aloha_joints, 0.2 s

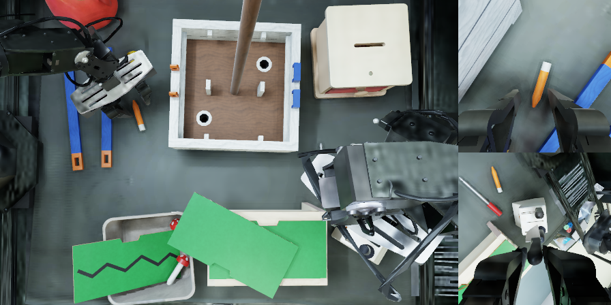R joints 1 0 1 19 112 134, -79 -194 254, -29 -42 -86, -54 -67 51, 18. L joints 31 6 38 -18 45 -81, 111 174 21, -18 -14 -97, -57 82 -1, 35. Camera -2 3 701, 3 -3 -100, 0 -100 3
[0.537, 0.108, 0.657, -0.321, 0.787, -1.420, 0.54, 0.021, -0.008, 0.013, 0.339, 1.955, 2.345, 0.28]

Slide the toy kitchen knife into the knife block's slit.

[0.531, 0.115, 0.664, -0.290, 0.779, -1.419, 0.56, 0.033, -0.015, 0.053, 0.340, 1.946, 2.355, 0.00]
